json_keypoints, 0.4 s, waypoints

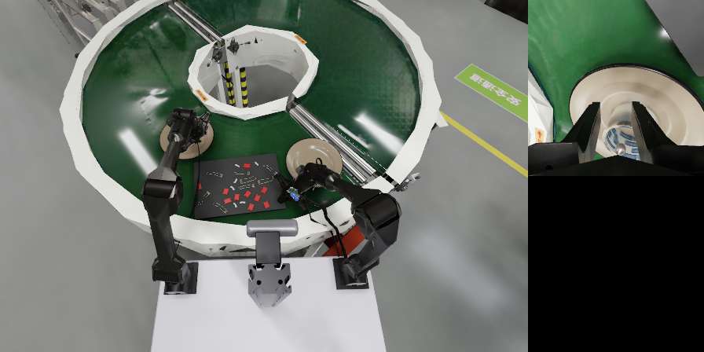R 255 -67 29, -2 44 -90, 73 62 29, 0. L 515 239 101, 36 1 -93, -77 57 -29, 29. Camera -138 11 997, 46 -2 -89, -4 -100 0
{"right": {"points": [257.7, -120.1, 136.5, 247.7, -72.9, 26.1, 262.3, -60.5, 31.9]}, "left": {"points": [472.1, 237.8, 213.0, 496.6, 252.7, 93.9, 534.3, 224.4, 108.3]}}

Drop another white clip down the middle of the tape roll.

{"right": {"points": [257.6, -120.3, 124.5, 247.1, -74.7, 13.5, 261.8, -62.2, 19.1]}, "left": {"points": [419.4, 133.7, 198.4, 437.0, 154.1, 79.1, 470.9, 121.2, 88.1]}}
